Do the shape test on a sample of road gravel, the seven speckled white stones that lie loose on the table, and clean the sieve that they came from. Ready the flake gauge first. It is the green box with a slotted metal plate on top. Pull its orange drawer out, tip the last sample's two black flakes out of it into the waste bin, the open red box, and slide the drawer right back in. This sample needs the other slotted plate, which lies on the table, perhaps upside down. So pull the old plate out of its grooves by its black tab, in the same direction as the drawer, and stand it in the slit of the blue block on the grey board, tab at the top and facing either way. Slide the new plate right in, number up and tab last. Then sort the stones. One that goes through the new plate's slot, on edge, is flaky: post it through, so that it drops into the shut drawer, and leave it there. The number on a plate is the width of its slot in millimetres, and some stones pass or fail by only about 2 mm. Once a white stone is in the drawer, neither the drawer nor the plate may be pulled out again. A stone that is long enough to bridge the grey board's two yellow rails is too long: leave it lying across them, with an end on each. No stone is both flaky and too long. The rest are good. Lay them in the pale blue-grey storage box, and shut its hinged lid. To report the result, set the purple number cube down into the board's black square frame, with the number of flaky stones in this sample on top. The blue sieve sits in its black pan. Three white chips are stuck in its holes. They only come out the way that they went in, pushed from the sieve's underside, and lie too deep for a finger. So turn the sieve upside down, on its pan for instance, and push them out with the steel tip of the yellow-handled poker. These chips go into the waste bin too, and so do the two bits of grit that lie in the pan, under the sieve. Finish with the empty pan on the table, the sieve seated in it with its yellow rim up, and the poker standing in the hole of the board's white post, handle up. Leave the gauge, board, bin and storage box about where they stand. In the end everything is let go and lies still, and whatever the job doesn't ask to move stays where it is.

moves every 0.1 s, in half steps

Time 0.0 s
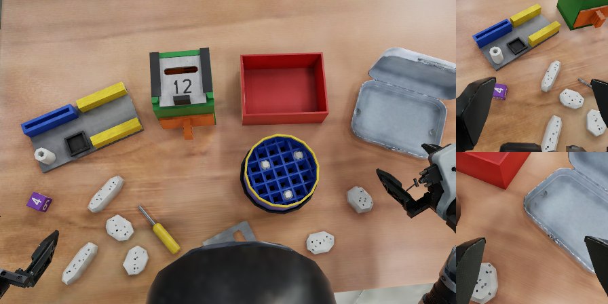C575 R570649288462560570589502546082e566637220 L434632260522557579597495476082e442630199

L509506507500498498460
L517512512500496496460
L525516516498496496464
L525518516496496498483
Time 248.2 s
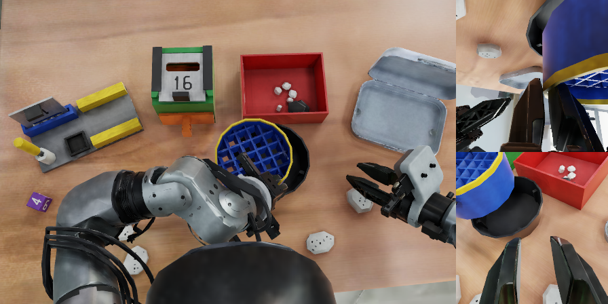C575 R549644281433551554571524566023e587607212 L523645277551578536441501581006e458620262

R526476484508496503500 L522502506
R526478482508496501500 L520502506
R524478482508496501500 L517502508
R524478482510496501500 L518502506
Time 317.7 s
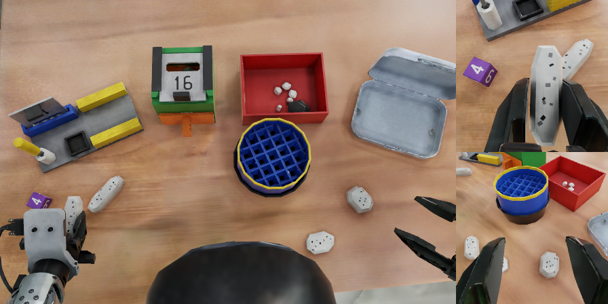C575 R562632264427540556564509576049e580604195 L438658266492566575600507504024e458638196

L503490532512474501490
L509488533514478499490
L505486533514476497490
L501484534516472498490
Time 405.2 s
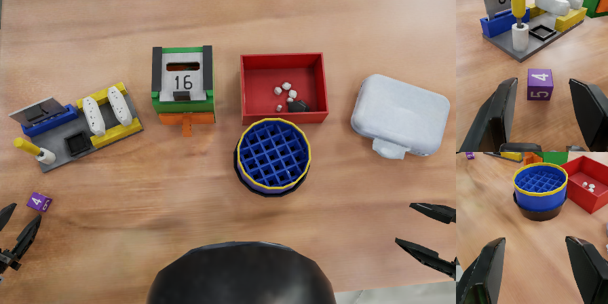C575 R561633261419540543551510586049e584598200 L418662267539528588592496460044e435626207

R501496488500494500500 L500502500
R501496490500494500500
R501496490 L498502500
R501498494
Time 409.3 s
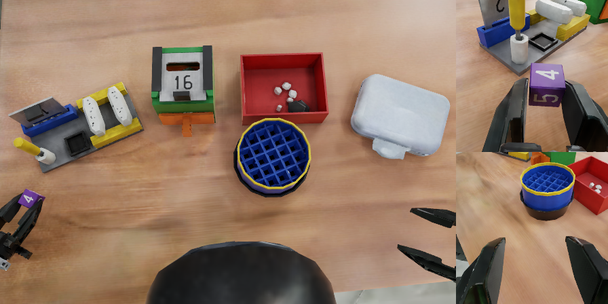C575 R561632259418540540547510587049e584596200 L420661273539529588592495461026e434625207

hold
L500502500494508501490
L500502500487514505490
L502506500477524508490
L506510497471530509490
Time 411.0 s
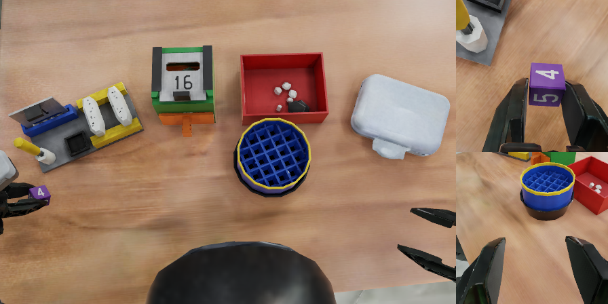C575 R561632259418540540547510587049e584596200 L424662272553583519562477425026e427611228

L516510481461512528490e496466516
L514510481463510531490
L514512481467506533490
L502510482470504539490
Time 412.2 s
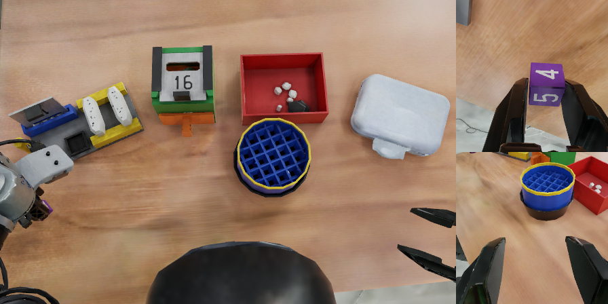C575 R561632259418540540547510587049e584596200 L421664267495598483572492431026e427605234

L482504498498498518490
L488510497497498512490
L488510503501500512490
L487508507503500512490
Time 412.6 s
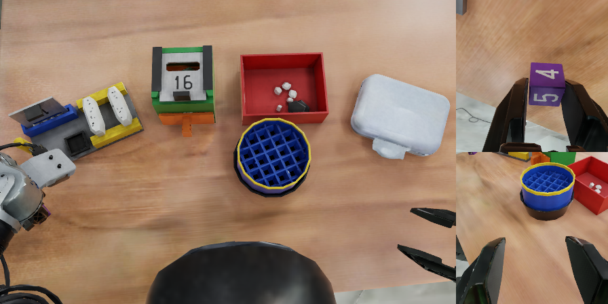C575 R561632259418540540547510587049e584596200 L420666265489598481573495432026e428605235

L489506507503500512490
L491506507501500510490
L489502507501500508490
L491502509501502506490
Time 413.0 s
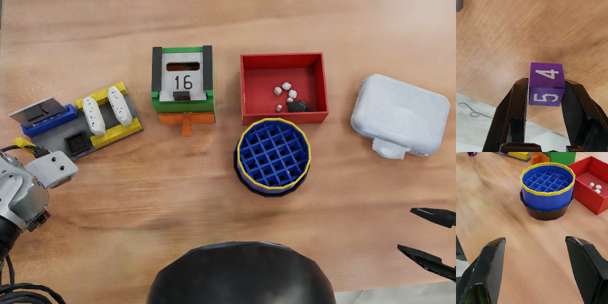C575 R561632259418540540547510587049e584596200 L419667265486597480574497432026e428606236

L493502509504502504490
L495504510
L497506510
L499506512
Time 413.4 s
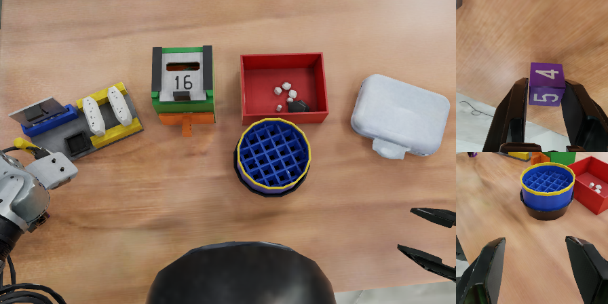C575 R561632259418540540547510587049e584596200 L419668265485597481573498432026e428607236

L499506512
L497506510
L497506510
L497506510
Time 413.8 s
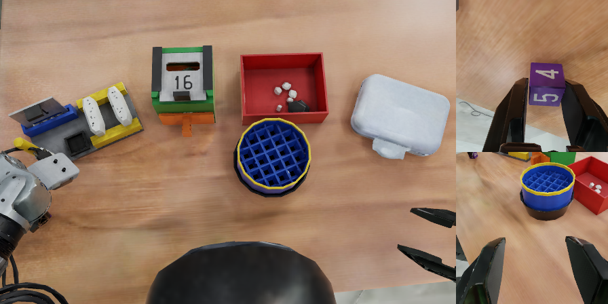C575 R561632259418540540547510587049e584596200 L419670265485597481573498432026e428608236

L499504510
L499502510
L499500510
L499500508
L499500508
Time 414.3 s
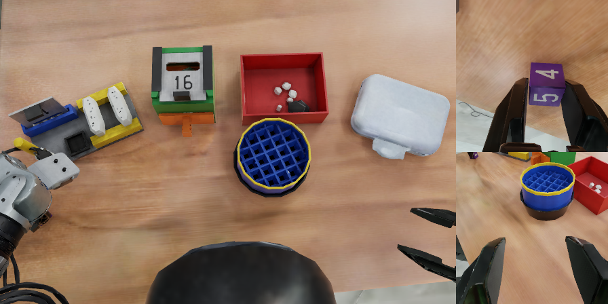C575 R561632259418540540547510587049e584596200 L419670265485597481574498433026e428608236

L499500510
L497500508
L497500508
L497500506
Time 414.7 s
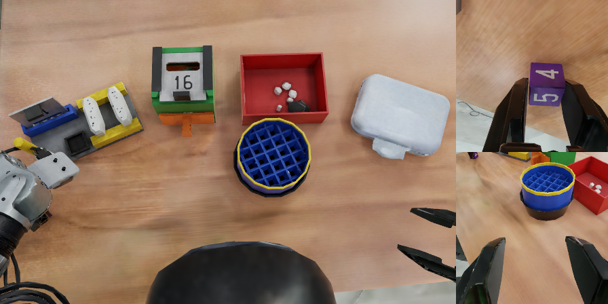C575 R561632259418540540547510587049e584596200 L419670265485597481574498433026e428608236

L499500506
L497500506502502502514
L497500506502502502513
L499484506502502502511
L500468504
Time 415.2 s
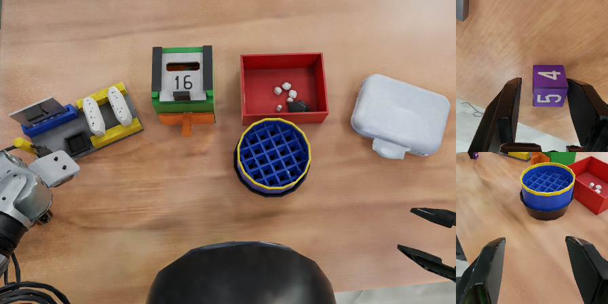C575 R561632259418540540547510587049e584596200 L419669266484597482573500432037e428608236

L509452509506496499507
L519448512511492493507
L529464517517488488505
L534482519522486482500
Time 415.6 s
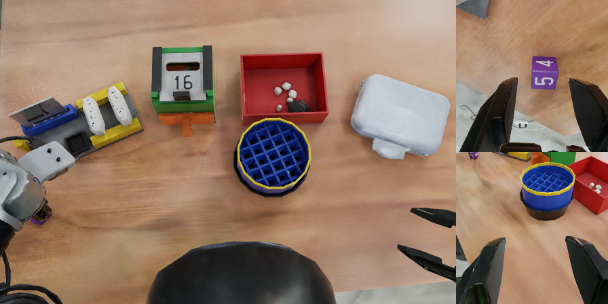C575 R561632259418540540547510587049e584596200 L421663268488599488576501435044e427604235

L530494519522488484500
L530492523524488484500
L530490527528486483500
L528492521524488484500
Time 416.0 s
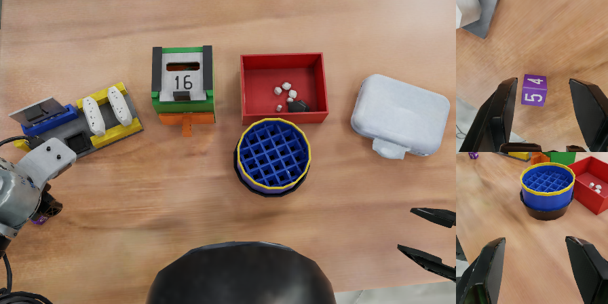C575 R561632259418540540547510587049e584596200 L426663270498600500581502441044e427606231

L528490521528490481500
L528488521532490479500
L519482510537494473500
L511470509541498472500
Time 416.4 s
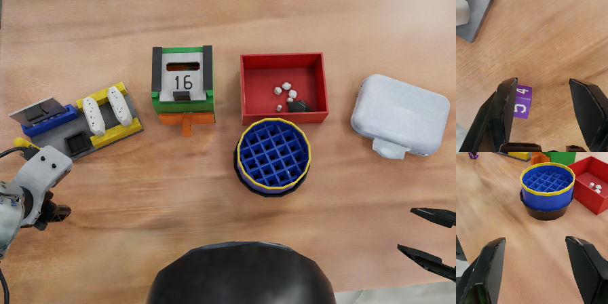C575 R561632259418540540547510587049e584596200 L429665268509599512585498447044e426607224

L495462506536504477500
L490458517534508483500e501482452
L487464509523510486500e502488462
L484472498517508488500
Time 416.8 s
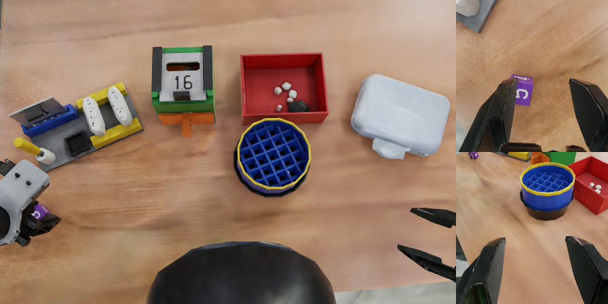C575 R561632259418540540547510587049e584596200 L426661266520595525584497445044e426605214

L484476496515508487500
L483482490513508491500
L483488492513508491500
L483492492513508489500
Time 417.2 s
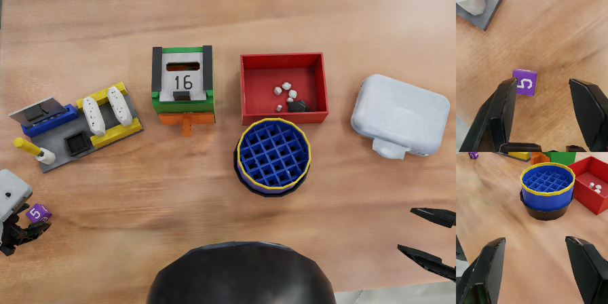C575 R561632259418540540547510587049e584596200 L424659264527591531581496442044e427607209

L482494494513508489500
L485496493513508489500
L487496491511508491500
L493496493507506493500
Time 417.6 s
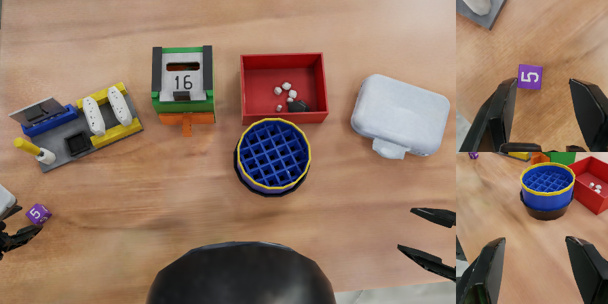C575 R561632259418540540547510587049e584596200 L421659263534587536579495438044e428609207

L492498497507506493500
L492500499509506491500
L492506497509506491500
L492506495507506491500
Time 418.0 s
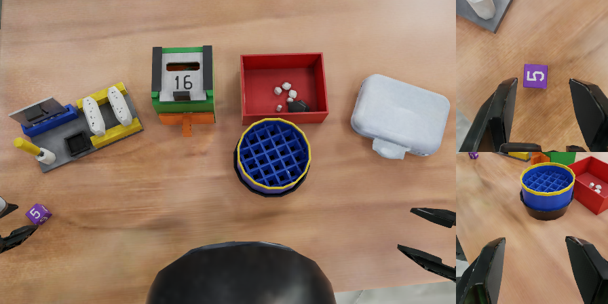C575 R561632259418540540547510587049e584596200 L419659264539583540577495436044e428611207

L494504495507506491500
L495504493507506491500
L497504494505504494500
L496504496505504494500
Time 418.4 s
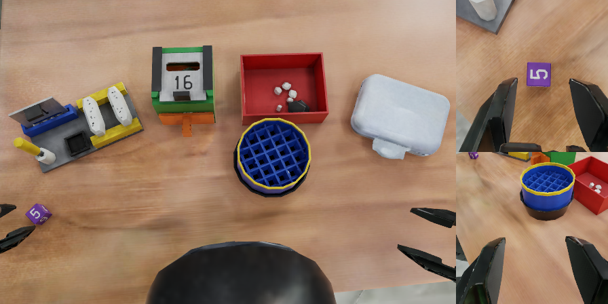C575 R561632259418540540547510587049e584596200 L418660264543579543575495434044e428613209

L498504498505504494500e497496508
L496504498505506492500e497496512
L498502498505506492500
L496502502507504491500
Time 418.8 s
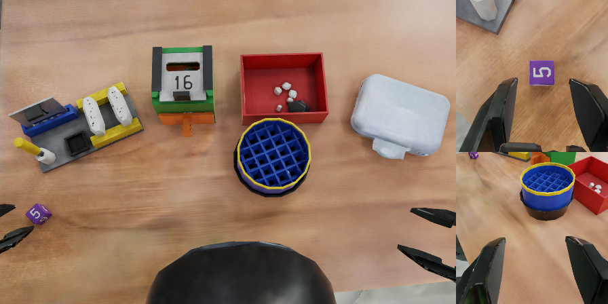C575 R561632259418540540547510587049e584596200 L417660264546577544573496432044e428613211

L498502500507504493500
L496504498507504491500
L496504496505506492500
L496504496503504494500
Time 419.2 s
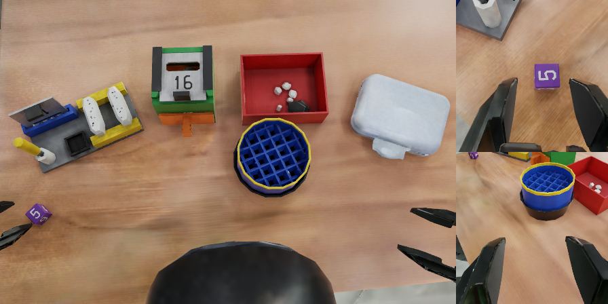C575 R561632259418540540547510587049e584596200 L416661265551572547571496430044e428616214

L499506492
L501502492e496490500
L503500494e496488500
L502496498
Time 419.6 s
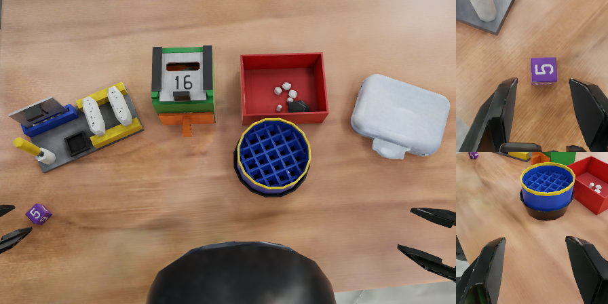C575 R561632259418540540547510587049e584596200 L416662264551573546570495429044e428615214

L502496502
hold
hold
hold
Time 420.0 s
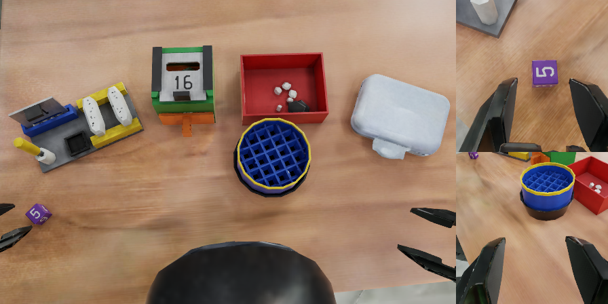C575 R561632259418540540547510587049e584596200 L416661264552572546570495429044e428615214

hold
hold
L504512500500496500500
L508522503500492500500
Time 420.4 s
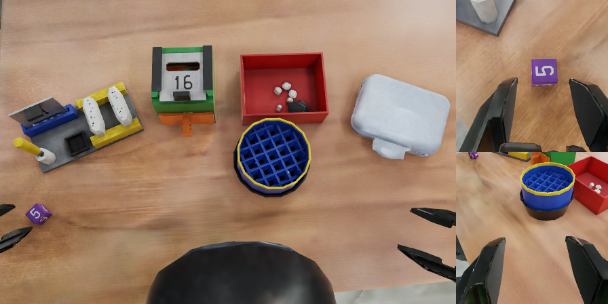C575 R561632259418540540547510587049e584596200 L417662264551572547571495430044e428615214

L512522503500492498500
L512524505500494498500
L510526505500494500500
L510530505
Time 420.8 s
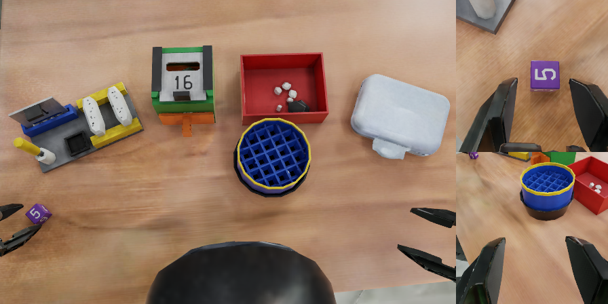C575 R561632259418540540547510587049e584596200 L418666265550572549574495433044e429617213

L510530505
L508528505
L506526503
L504520498
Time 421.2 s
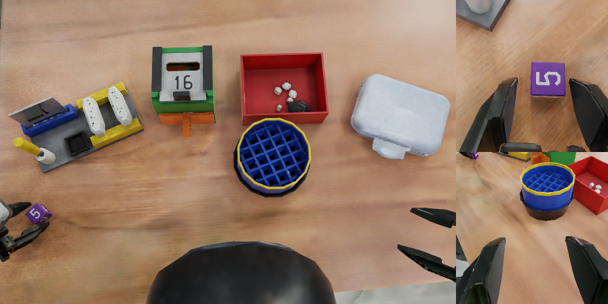C575 R561632259418540540547510587049e584596200 L419670266549572550574495433044e430619214

L502512498498500500460
L502506498500500500460
L502504498500500500470
L502504498500500500475e498494500
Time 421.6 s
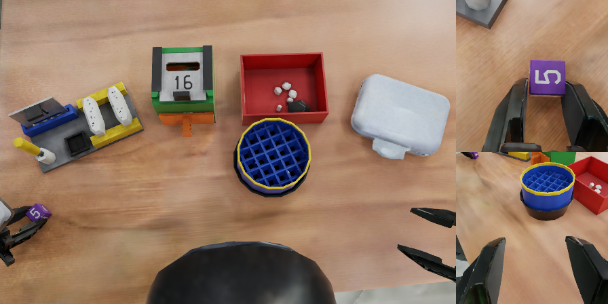C575 R561632259418540540547510587049e584596200 L419670266549572550574495433026e430620214

L502504498500500498475
L502504498498500498475
L504492498
L504480498
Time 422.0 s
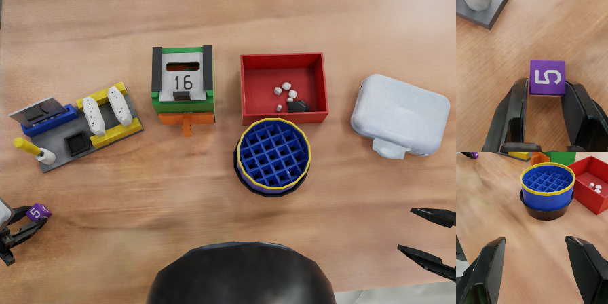C575 R561632259418540540547510587049e584596200 L420670265549572549574494433026e429618214

L504458500
L501440510
L501452514
L501472514506500499490
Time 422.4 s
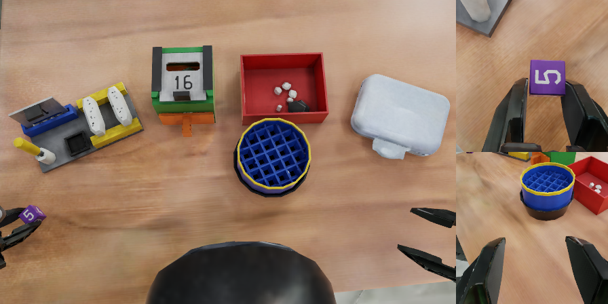C575 R561632259418540540547510587049e584596200 L420664265549573548574493433026e428613211

L499488510
L497492506
L497494506
L497494506
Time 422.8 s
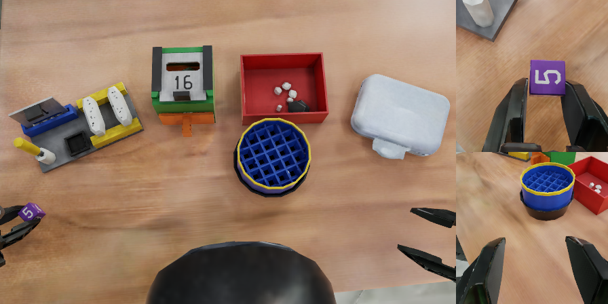C575 R561632259418540540547510587049e584596200 L420663266549572549574494433026e428613211

L498496504
hold
hold
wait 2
L500498500504506504490
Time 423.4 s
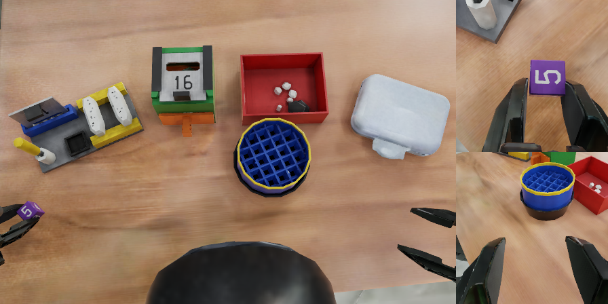C575 R561632259418540540547510587049e584596200 L420663266549571550574495433026e428613212

L498494500509514509490
L496490498514524517490
L494490497518530522490
L496488498522534524490
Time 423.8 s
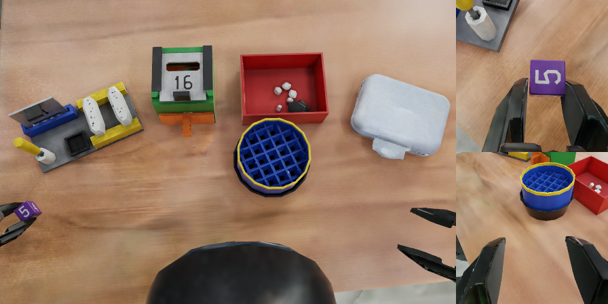C575 R561632259418540540547510587049e584596200 L419661266549572549564508424026e428613212

L496488498522534524490
L496490498520534524490
L498490500520532526490
L500494500519532528490
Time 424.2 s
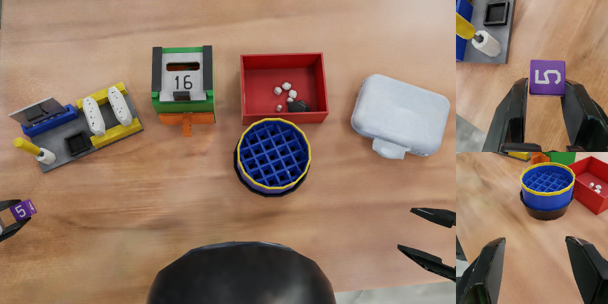C575 R561632259418540540547510587049e584596200 L419658267549573549546526415026e428614213

L504494500519530530490
L505492509519528532490e496484500
L507492511519528532490e494478497
L511492513519528534490
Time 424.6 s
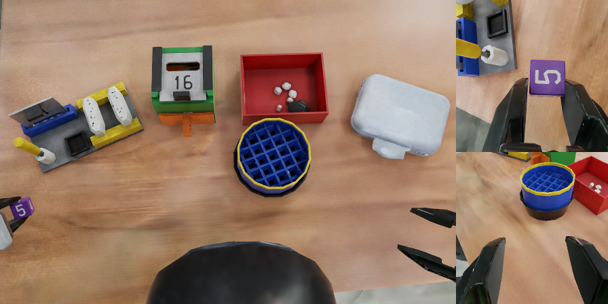C575 R561632259418540540548510587049e584596200 L419657268542576550525543413026e427612213

L515496513517526534490
L517494516517526536490
L518490524518524538490
L518492526516522540490
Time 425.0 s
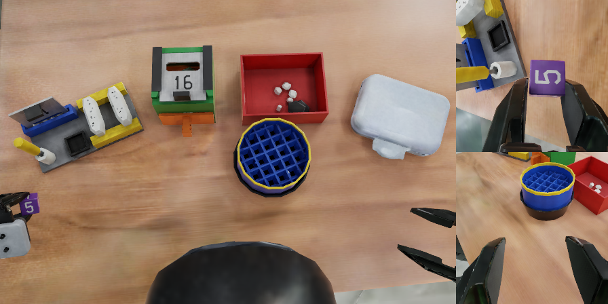C575 R561632259418540540548510587049e584596200 L422656270534579551502553416026e427608210

L517490528516520542490
L517490532516520542490
L517490532516518544490
L517494530514516544490
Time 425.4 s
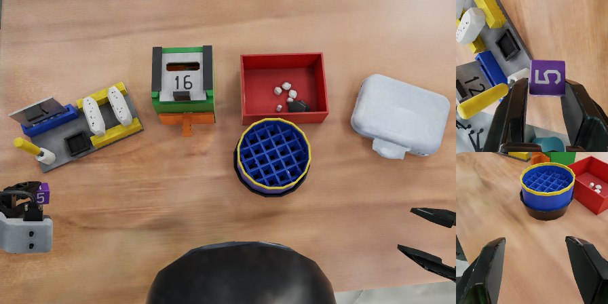C575 R561632259418540540548510587049e584596200 L425655274521582554478557421026e427607208

L517494530514514544490
L508496521509508529490
L508494521507508529490
L510496523507510533490
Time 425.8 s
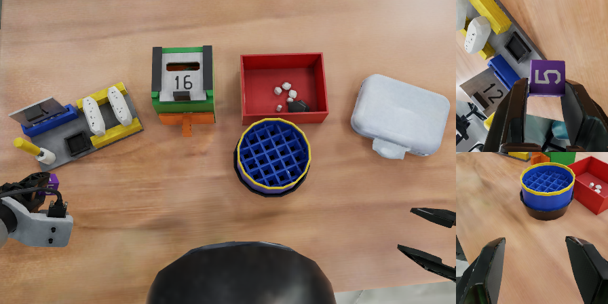C575 R561632259418540540548510587049e584596200 L428655278510582557462556426026e427608207

L510498519505510529490
L508502519505510531490
L508502523507512535490
L508502519505510529490
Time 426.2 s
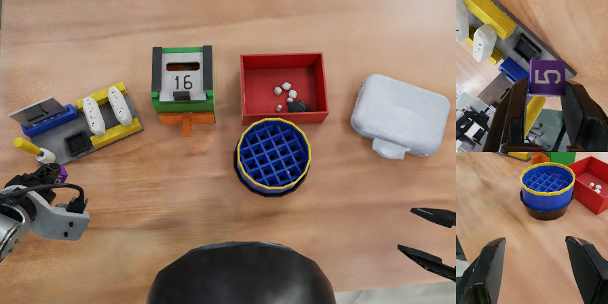C575 R561632259418540540548510587049e584596200 L430655282500581559447550432026e427608209

L506504519505510531490
L506504523505512535490
L504502520505510529490
L504506518503510528490
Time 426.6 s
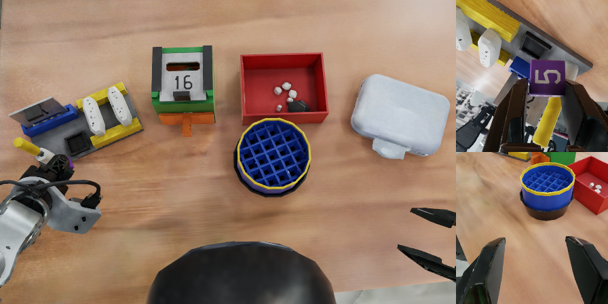C575 R561632259418540540548510587049e584596200 L432655286490578561434541437026e426608213

L504508520503512530490
L504506520503512526490
L501512514502510526490
L498512516502510526490
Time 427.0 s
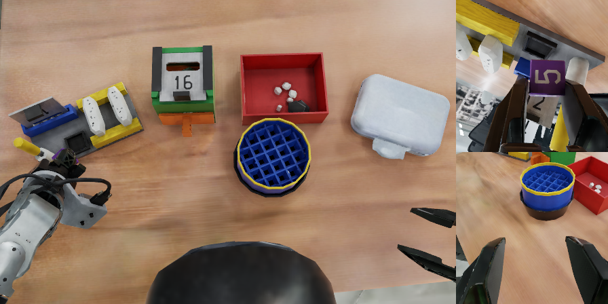C575 R561632259418540540548510587049e584596200 L432656289483576563425532442026e426609217

L500508522503512528490
L499510512502508520490
L497512510500508516490
L497510512500506516490
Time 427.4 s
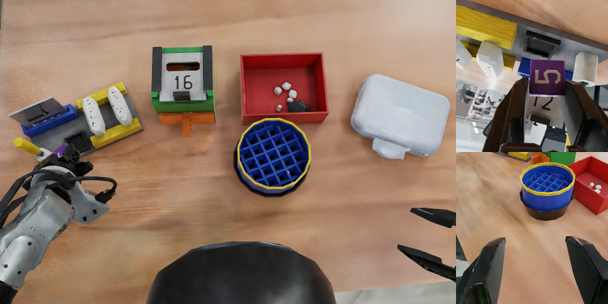C575 R561632259418540540548510587049e584596200 L432658292478573565419523447026e427611219

L498506518500508516490
L499508514500508516490
L499508512501508514490
L501506512503506514490
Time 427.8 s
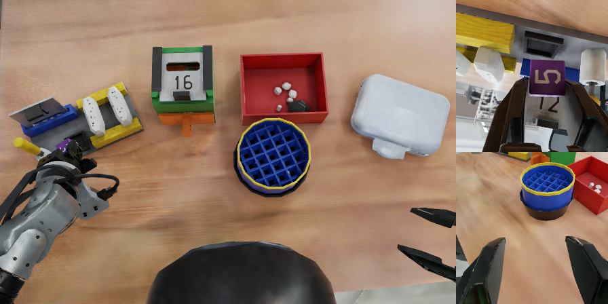C575 R561632259418540540548510587049e584596200 L432659294475571565415516450026e427613222

L501502512503504510490
L499502510501504508490
L499502510501504508490
L501500512503504508490
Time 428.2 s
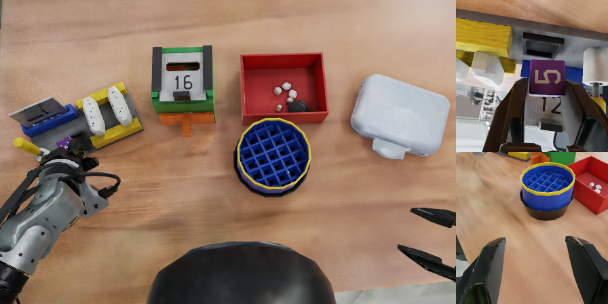C575 R561632259418540540548510587049e584596200 L432660295473570566413512452026e427614223

L501500512503504508490
L501500512503506510490
L501500512503506510490
L501500512503506508490
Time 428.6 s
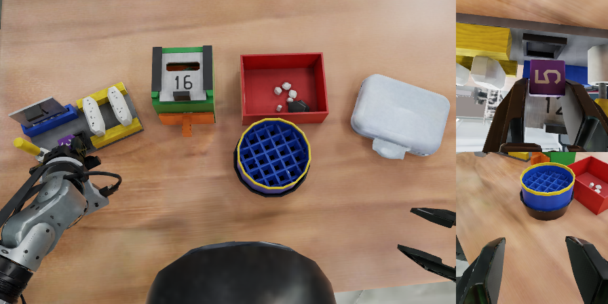C575 R561632259418540540548510587049e584596200 L432661296471569566412508454026e428616224

L501500512501504508490
L501500512501504508490
L503500512503504508490
L501500512503504508490
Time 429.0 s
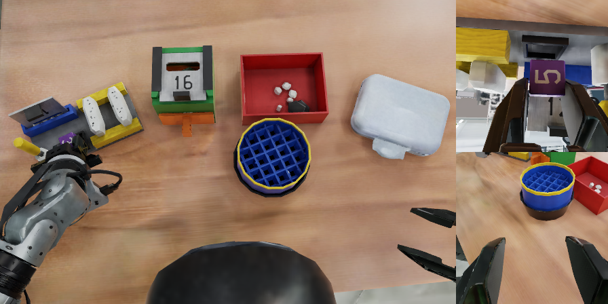C575 R561632259418540540548510587049e584596200 L432662298470568567410504456026e428616225

L503498512503504508490
L503498510503504506490
L503496506
L503494506
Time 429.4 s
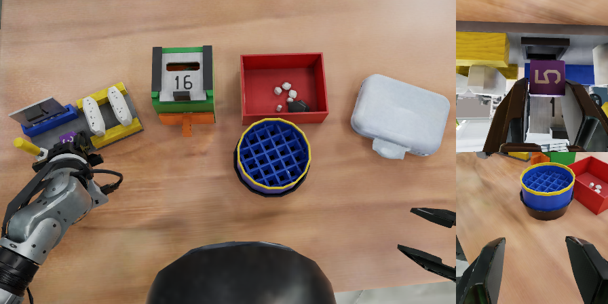C575 R561632259418540540548510587049e584596200 L431662298469568567410502457026e429617226

L503494506
L503494506
L503494506
L504496504
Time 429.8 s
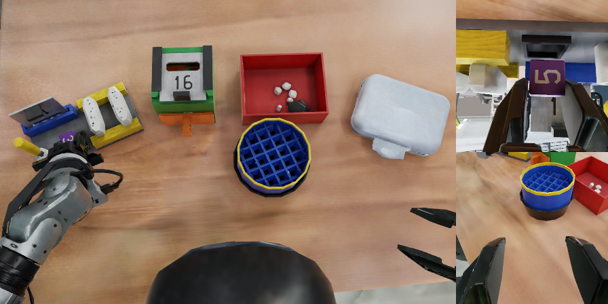C575 R561632259418540540548510587049e584596200 L431662299469567568410502457026e429617226

L502498502
hold
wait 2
L500502500
L500506500
